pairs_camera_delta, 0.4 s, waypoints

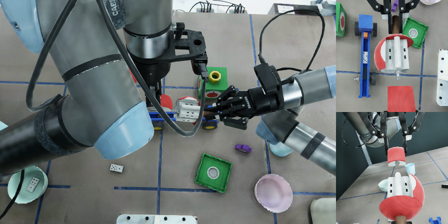R 110 6 588, -94 26 23, -8 -81 58, 16. L -32 -28 511, 0 50 86, 7 86 -50, 34. Camera 807, 1 -35 -94

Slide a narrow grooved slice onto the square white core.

R: position x=+0 y=+0 z=+0 rotation rx=+0.0 ry=-0.1 rz=-0.1 grip=-16 | L: position x=+9 y=+2 z=+6 rotation rx=-0.1 ry=+0.0 rz=-0.2 grip=-34
